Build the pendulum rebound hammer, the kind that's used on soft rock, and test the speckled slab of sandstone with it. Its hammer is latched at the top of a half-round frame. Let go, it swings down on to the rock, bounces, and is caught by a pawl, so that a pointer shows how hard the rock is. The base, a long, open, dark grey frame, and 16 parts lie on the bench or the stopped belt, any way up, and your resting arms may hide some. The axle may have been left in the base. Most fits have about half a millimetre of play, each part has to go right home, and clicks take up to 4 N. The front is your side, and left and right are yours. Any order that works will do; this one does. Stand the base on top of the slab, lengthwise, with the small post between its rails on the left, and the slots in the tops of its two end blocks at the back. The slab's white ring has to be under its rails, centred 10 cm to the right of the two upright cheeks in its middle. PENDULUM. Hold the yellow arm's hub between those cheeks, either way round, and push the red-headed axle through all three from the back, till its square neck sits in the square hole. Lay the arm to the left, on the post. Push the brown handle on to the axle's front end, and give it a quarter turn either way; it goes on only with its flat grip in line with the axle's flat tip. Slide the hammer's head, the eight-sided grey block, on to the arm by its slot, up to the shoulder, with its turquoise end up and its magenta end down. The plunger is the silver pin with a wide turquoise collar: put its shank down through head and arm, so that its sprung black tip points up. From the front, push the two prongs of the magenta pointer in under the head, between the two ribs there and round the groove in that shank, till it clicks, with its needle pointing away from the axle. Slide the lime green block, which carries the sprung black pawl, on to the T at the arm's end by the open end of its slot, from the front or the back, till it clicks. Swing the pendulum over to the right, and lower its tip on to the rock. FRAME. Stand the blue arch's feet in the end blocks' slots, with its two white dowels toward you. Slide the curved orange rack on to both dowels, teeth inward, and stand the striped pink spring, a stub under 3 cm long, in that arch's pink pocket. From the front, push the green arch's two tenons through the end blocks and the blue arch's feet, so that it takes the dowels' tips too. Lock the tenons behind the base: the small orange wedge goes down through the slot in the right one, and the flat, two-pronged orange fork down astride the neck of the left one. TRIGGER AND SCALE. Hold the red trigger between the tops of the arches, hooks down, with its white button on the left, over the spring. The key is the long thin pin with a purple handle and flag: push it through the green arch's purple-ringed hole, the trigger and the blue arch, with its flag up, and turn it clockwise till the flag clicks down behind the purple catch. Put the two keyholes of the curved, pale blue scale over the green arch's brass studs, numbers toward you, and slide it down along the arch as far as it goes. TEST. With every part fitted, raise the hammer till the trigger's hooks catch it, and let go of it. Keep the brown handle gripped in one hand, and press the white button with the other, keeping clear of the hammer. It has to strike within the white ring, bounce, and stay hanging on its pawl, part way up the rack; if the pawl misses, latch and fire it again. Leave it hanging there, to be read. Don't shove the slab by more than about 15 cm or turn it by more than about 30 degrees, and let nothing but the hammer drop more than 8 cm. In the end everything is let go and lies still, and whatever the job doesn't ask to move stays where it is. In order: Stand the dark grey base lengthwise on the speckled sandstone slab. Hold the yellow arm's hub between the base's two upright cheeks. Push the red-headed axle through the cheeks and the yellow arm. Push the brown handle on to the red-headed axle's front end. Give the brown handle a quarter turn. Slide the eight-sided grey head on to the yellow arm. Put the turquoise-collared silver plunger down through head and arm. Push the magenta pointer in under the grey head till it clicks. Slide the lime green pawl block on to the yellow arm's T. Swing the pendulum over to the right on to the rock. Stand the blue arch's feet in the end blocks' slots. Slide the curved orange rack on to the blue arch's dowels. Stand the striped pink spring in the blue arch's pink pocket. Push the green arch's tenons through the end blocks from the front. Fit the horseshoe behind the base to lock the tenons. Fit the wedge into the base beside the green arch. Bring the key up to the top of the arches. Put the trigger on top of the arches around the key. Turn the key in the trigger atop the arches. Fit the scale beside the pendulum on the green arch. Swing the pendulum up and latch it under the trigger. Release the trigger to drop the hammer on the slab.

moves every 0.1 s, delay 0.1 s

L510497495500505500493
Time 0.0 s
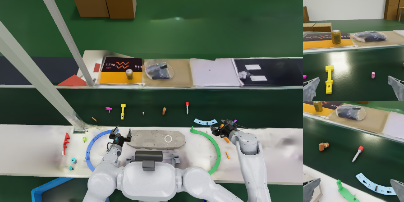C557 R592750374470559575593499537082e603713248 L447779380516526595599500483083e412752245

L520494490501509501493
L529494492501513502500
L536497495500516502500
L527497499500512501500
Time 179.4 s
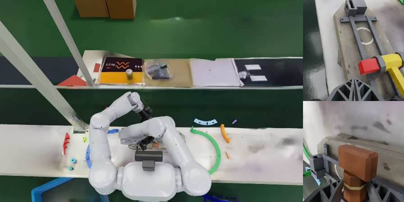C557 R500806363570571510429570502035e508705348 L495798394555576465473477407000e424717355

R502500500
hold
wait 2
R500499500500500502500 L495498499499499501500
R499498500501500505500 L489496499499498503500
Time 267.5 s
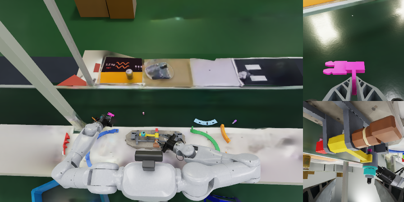C557 R503791365428544553441501419045e609721302 L413812415530561573591504459004e382740298

R483498495499498499500 L504496487499505501496
R490499497 L503498491499503501496
R489499496499498499500 L503497491499503501496
R488500496498498498500 L505496489499504501496
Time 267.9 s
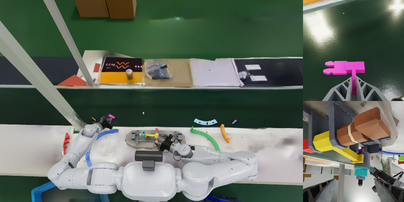C557 R498792363428547551443501418045e607723305 L414811411533562571589505454004e380736296

R484498495498498499500 L506496487499505500496
R484498496499498499500 L506496487499505500496
R484499495499498498500 L506496487498505501496
R489498497 L504498492499503501496
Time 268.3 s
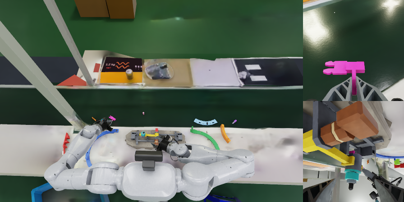C557 R493792361428551548444500417045e606725308 L417809406537564567585505448004e378733295

R491497497499499500500 L505498493499503500496
R492499498499499499500 L507498490499504500496
R490499497 L509497488499505501496
R490499497499498500500 L509498487499505501496
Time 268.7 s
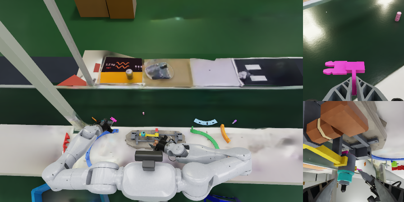C557 R490792360429552547445500416045e604727311 L419808402540565564582506444004e377730294

R490500496498498499500 L509498487499505501496e498495495
R494499499 L506500491499503500496e499499496
R495498500 L506499492499503500496
R495498499 L508498490499505500496
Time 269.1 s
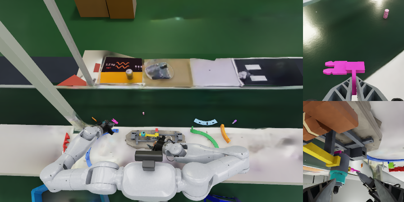C557 R487792359428554544447499415045e603728313 L422808398542567561579506439004e376728293

R495499498 L509498488499505500496
R495499498499499499500 L509499487499505501496
R495500497e497499507 L510499486499505501496
R495498499 L506499491499504500496
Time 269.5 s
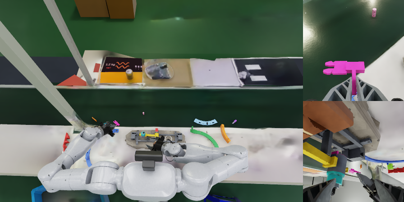C557 R486792359429555544447499415045e602729314 L426807394546568558575506434004e375725292

R497499499 L506499491499504500496
L507499490499504500496
L509499487499505500496
L510499487499505501496
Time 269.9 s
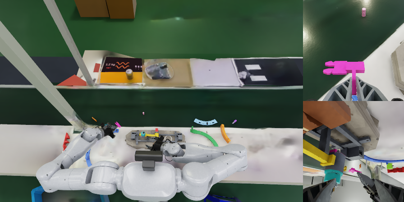C557 R485792359429555544448499415045e602728315 L428806390549568554571505430004e374722292

L510499487499505501496
L506499492499503500496
L505500491499504500496
L508499489499505500496
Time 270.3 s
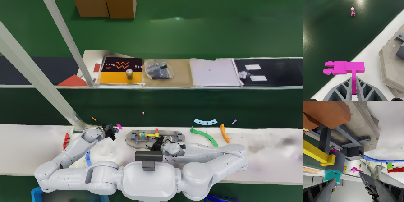C557 R485792359429555544448499415045e602728315 L431806387551569551567505426004e374719292

L510499487499505500496
L510498487499505500496
L509499486499506500496
L506500491499504500496
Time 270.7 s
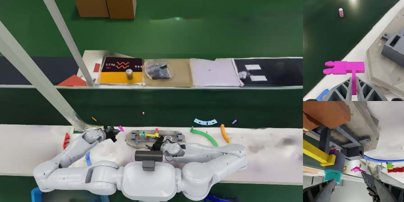C557 R485792359429555544447499415045e602728315 L435805382555570546561505421004e373717292

L506500491499503500496
L508499489499504500496
L509498487499505500496
L509498487499506500496
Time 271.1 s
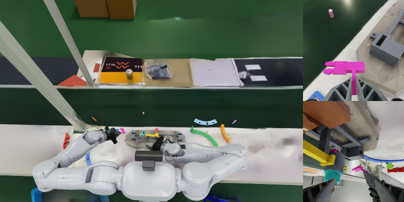C557 R485792359429555544448499415045e602728315 L438804378557570543557504418004e373715292

L510499487499506500496
L506499492500503500496
L506499491500503499496
L508499489499504500496
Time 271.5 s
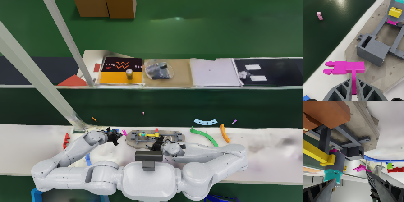C557 R485792359429555544448499415045e602728315 L441804375559570540552504415004e373713293

L510499486499506500496
L510498487499506500496
L509499487499505500496
L506499491499503500496
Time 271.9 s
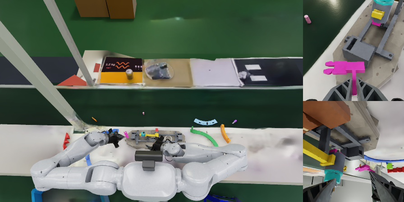C557 R485792359429555544448499415045e602728315 L444803370562571534545503411004e373712293

L506499491499503499496
L507499489500505499496
L509499486500506499496
L510499486499505500496
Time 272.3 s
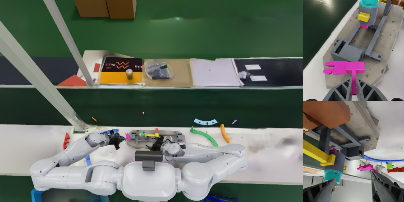C557 R485792359429555544448499415045e602728315 L447802366564570531540503408004e373711293

L510498487499505500496
L506499491499504500496
L506499492499504499496
L508499490500504499496
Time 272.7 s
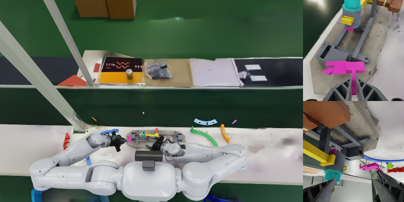C557 R485792359429555544448499415045e602728315 L450802362566571526535502406004e373710293

L511498489500505499496
L510499487499506499496
L510498488499506499496
L507498493500503499496
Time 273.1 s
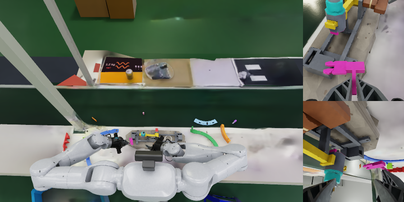C557 R485792359429555544448499415045e602728315 L454801358568570520527501404004e373711293

L508499493500503499496
L510500491500505499496
L513499489499506499496
L513499490500506499496
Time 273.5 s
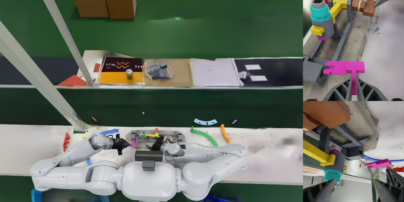C557 R485792359429555544448499415045e602728315 L457801354570570516521501402004e373713293

L512498491500506498496
L512501495500506498496
L512503499500505498496
L512503502500504498496
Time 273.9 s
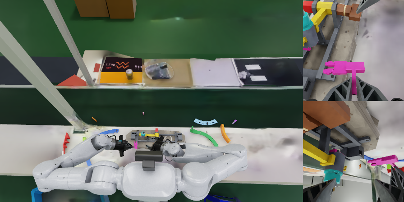C557 R485792359429555544448499415045e602728315 L462802352572569510513501401004e374719292

L511503502500505498496
L510503502500504499496e507524499
L509503502500503499496
L509501502500503498496
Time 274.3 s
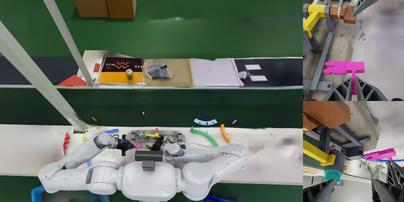C557 R485792359429555544448499415045e602728315 L465803352573568505506501400004e376727292

L506502502
L505502503500502499496
L504502503
L504501504500502499496
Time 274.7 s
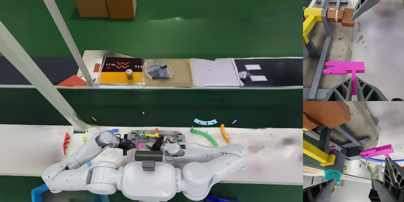C557 R485792359429555544448499415045e602728315 L467804353574567503504501400004e378732293

L504502503
L504502504500502499496
L504502503
L504501504
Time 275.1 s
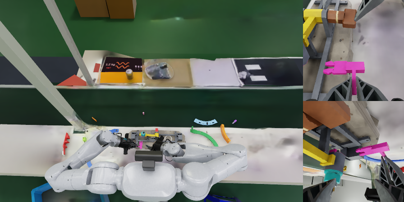C557 R485792359429555544448499415045e602728315 L469805354575567501501501400005e379735294

L503502503499502499496
L503502503
L504502504
L504502503500502500496
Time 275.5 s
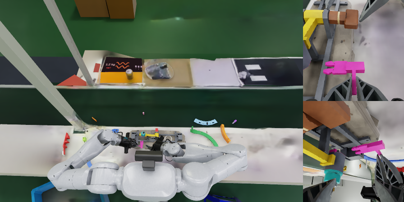C557 R485792359429555544448499415045e602728315 L470805356575566500499500400005e381738295

L503502503
L502500503
hold
hold
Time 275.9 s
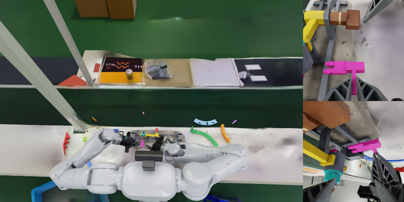C557 R485792359429555544448499415045e602728315 L471806357575566499498501400005e382739296

hold
L500500502500500499496
L500500506
L501499505
L501499505500500499496
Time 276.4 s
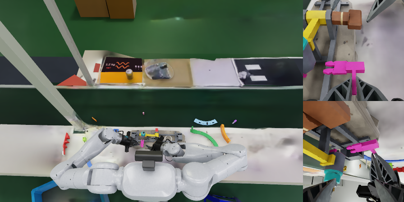C557 R485792359429555544448499415045e602728315 L471806358575566499498501400005e382740297

L500499506
L500499505
L500499502
hold
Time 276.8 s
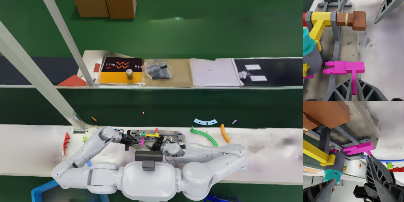C557 R485792359429555544448499415045e602728315 L471805360576565499498501400005e383741298

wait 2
L500500500500500499496
hold
L500501501
L501500502
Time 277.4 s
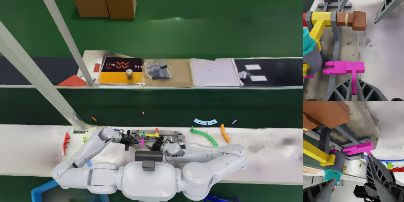C557 R485792359429555544448499415045e602728315 L471806359576565499498500400005e383741298

L501500504
L500500505501501500496
L500499506
L500498506
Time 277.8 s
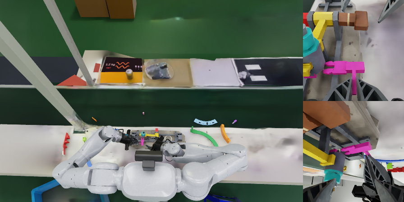C557 R485792359429555544448499415045e602728315 L471805361576565498497501400005e383742299

L501499507500501500496
L500499507
L501499508500501499496
L500499508
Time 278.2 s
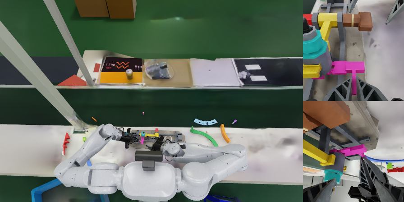C557 R485792359429555544448499415045e602728315 L471805364576565497496501400005e385743301

L501500509
L501499509500501500496
L501500507
L501500507
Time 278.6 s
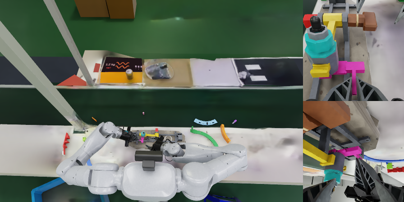C557 R485792359429555544448499415045e602728315 L471805366576565496494500400005e386745303

L501500506
L501500505500501500496
L501499503
L501499502
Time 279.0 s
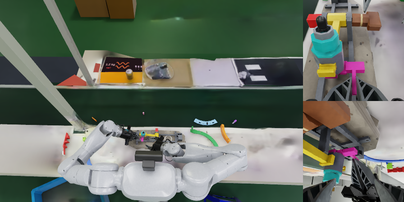C557 R485792359429555544448499415045e602728315 L471805368576565495494500400005e387745304

hold
hold
L501500501501500500514
L501500500501500500508
L501500500500500499505
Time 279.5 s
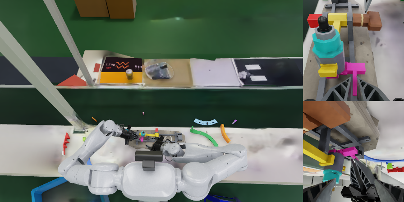C557 R485792359429555544448499415045e602728315 L471805368576565495494500400013e387746305

hold
hold
hold
hold
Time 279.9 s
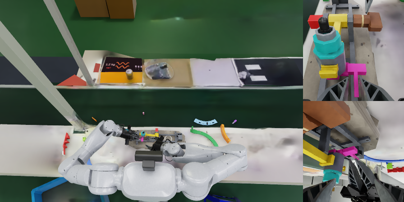C557 R485792359429555544448499415045e602728315 L471805368576564495494500400012e387745304

L495496500
L491492500
L488490502
L488490502
L488490502
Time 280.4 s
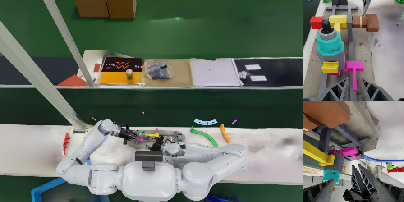C557 R485792359429555544448499415045e602728315 L467801368577564495493500400012e385743304

L488491501
L487493501500498502500
L485495500500495503500
L484496501500494503500
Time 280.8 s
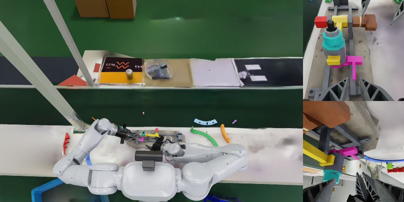C557 R485792359429555544448499415045e602728315 L463798369576565497497500400012e383740302

L489499500500496502500
L490500500500495502534
L488501499500493502534
L484502499499492503521
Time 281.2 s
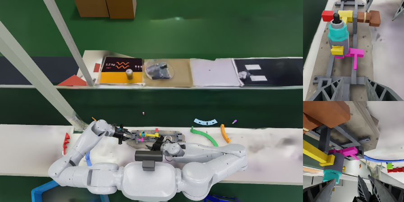C557 R485792359429555544448499415045e602728315 L458798369574567503505500400042e380735299

L487502498499495503500
L487502499500495502500
L486502499500493502500
L484503498499492503500
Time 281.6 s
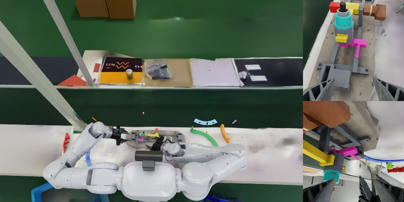C557 R485792359429555544448499415045e602728315 L453799368571569509514499401045e377729296

L488502498499494503500
L488502498500494503500
L486502499500493502500
L484503497499493502500
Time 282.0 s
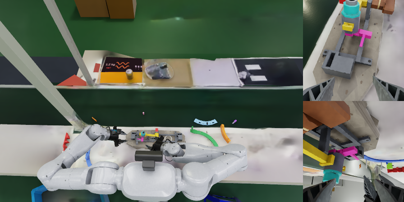C557 R485792359429555544448499415045e602728315 L448800368568572516523499403045e375722293

L487503498499494502500
L487503498500494503500
L486503499500493502500
L484503497500493502500
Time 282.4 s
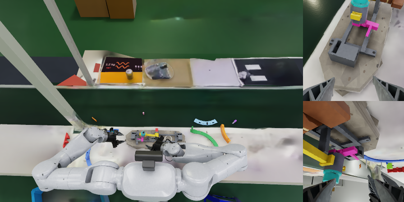C557 R485792359429555544448499415045e602728315 L443801367565573522533499406045e373714293

L487503497500495502500
L487504496499495503500
L487503498499493502500
L485504497500492502500
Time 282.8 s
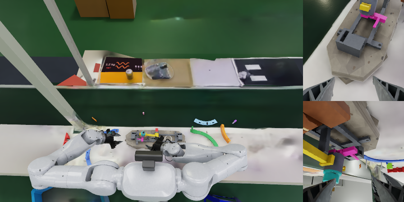C557 R485792359429555544448499415045e602728315 L438801367561574528542500409045e373704294

L488504496500495502500
L487504495499495502500
L486502499500493501500
L484503497500492502500
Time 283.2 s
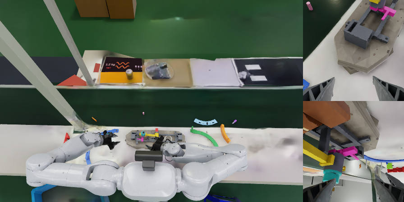C557 R485792359429555544448499415045e602728315 L433802366557575534550501413045e373697296

L488503497500494502500
L488502498500495501500
L486502500500493501500
L483503499500492502500
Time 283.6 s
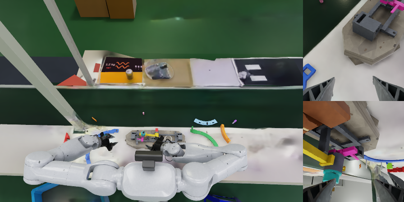C557 R485792359429555544448499415045e602728315 L428803366552576539558502419045e374692297

L489502498501494501500
L489502498501494501500
L486502499501493500500
L484502499501492500500
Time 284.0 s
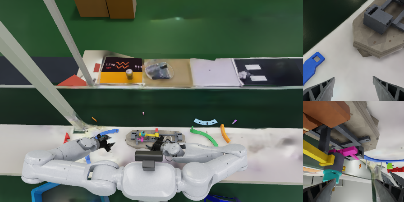C557 R485792359429555544448499415045e602728315 L423804365548576545566503425045e375689297

L487502499500494501500
L488502499500494501500
L486501500501493501500
L484502498501492501500
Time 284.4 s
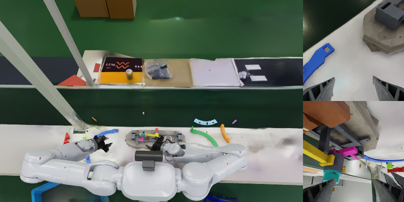C557 R485792359429555544448499415045e602728315 L418805364542576550573504431045e375688298

L488502499501494500500
L489502499501494500500
L485502500502492501500
L484502498502492501500
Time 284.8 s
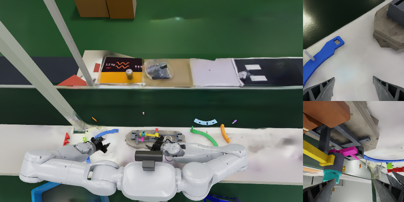C557 R485792359429555544448499415045e602728315 L413806364537575555579506439045e375687297

L489502498501494500500
L488502499501494500500
L486502500501493500500
L484503499501492500500
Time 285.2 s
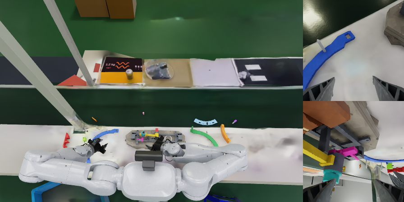C557 R485792359429555544448499415045e602728315 L408807363532574559585506447045e375686297

L487501500502494500500
L487502499502494500500
L485502499502493500500
L484503499502492500500
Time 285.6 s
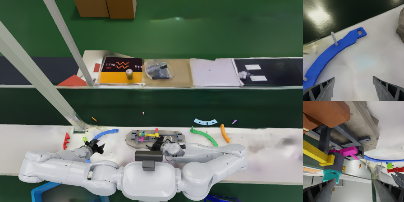C557 R485792359429555544448499415045e602728315 L403807363526572564589507455045e375687297

L488502499501494500500
L489502499501494499500
L486502500503493499500
L483503499503492500500
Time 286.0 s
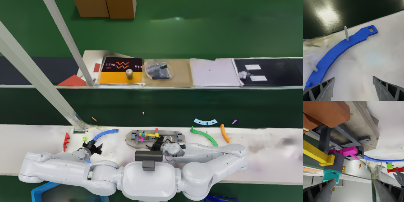C557 R485792359429555544448499415045e602728315 L398808363521570568593507464045e375688297

L487503498501494500500
L488502498501494500500
L486502499503493499500
L485503498503492499500
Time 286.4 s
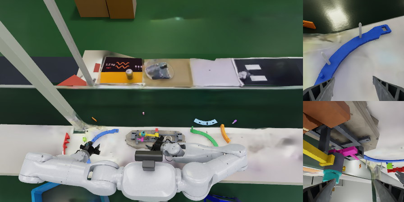C557 R485792359429555544448499415045e602728315 L393809362515568572596507473045e375689296

L488503498501494500500
L488503499502494499500
L485502500503493499500
L483503498503492499500
